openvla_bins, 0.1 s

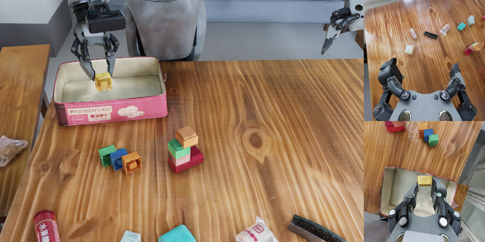R -172 -98 779, 18 98 10, -92 21 -32, 32. L 314 -107 630, -18 95 -24, -97 -14 18, 121. Camera 524, 1 -78 -63

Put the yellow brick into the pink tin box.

127 131 134 129 129 130 38 128 128 128 128 128 128 255
